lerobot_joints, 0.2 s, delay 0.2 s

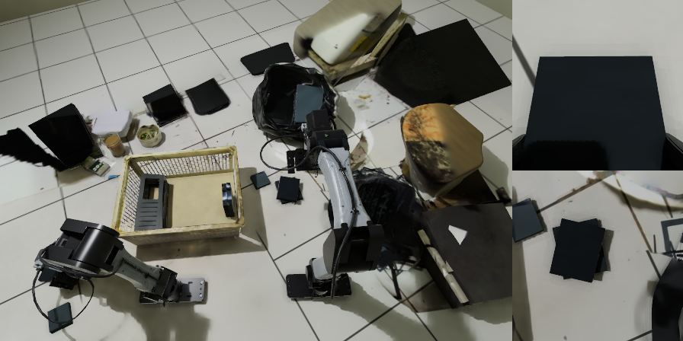R joints 3 82 84 -71 -1 2, 314 -209 230, 36 4 -93, 3 -100 -3, 98. L joints 75 101 28 34 -8 -6, 79 609 13, 7 77 -63, 100 -9 0, 80. Camera -181 -49 972, 55 0 -84, -3 -100 -2
{"right_j1.pos": 3.2, "right_j2.pos": 82.2, "right_j3.pos": 84.1, "right_j4.pos": -70.6, "right_j5.pos": -1.2, "right_j6.pos": 1.9, "right_grip.pos": 100, "left_j1.pos": 74.6, "left_j2.pos": 101.3, "left_j3.pos": 28.2, "left_j4.pos": 33.5, "left_j5.pos": -8.0, "left_j6.pos": -6.4, "left_grip.pos": 82}

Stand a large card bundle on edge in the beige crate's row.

{"right_j1.pos": 17.5, "right_j2.pos": 87.7, "right_j3.pos": 70.9, "right_j4.pos": -57.7, "right_j5.pos": 8.8, "right_j6.pos": 26.3, "right_grip.pos": 100, "left_j1.pos": 73.8, "left_j2.pos": 88.8, "left_j3.pos": 34.3, "left_j4.pos": 17.9, "left_j5.pos": -7.6, "left_j6.pos": -7.0, "left_grip.pos": 66}
